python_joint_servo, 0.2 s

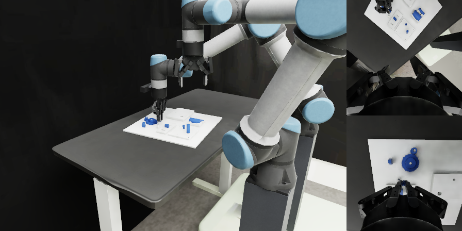R joints -158 -54 85 -121 -90 14, 585 136 57, 0 0 -100, 14 -99 0, 12. L joints -203 -116 117 -89 -90 19, 326 254 288, -4 1 -100, -67 -74 2, 85. Camera -154 1055 527, 54 -76 -37, -81 -58 0
right.servo_j([-2.750, -0.939, 1.478, -2.112, -1.569, 0.249])
right.gripper.move(0.012)
left.servo_j([-3.547, -2.018, 2.042, -1.554, -1.579, 0.328])
left.gripper.move(0.085)

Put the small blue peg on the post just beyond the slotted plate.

right.servo_j([-2.739, -0.929, 1.469, -2.111, -1.569, 0.259])
right.gripper.move(0.000)
